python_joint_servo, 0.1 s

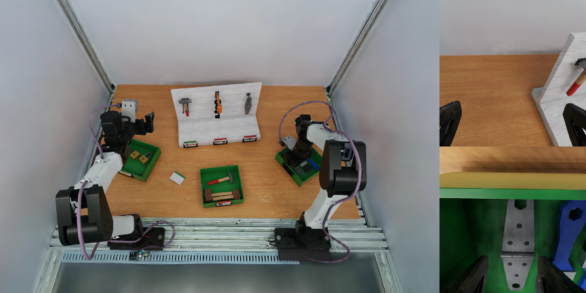R joints -2 103 64 -52 1 -35, 302 -316 29, -4 0 -100, 54 -84 -2, 45. L joints 7 76 42 13 16 1, 415 306 213, 92 -17 -35, -15 -99 9, 92. Camera -156 5 951, 50 0 -86, 0 -100 1
right.servo_j([-0.029, 1.801, 1.115, -0.909, 0.010, -0.610])
right.gripper.move(0.045)
left.servo_j([0.120, 1.319, 0.729, 0.225, 0.279, 0.011])
left.gripper.move(0.092)

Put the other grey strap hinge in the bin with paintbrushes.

right.servo_j([0.020, 1.652, 1.203, -1.019, 0.035, -0.545])
right.gripper.move(0.046)
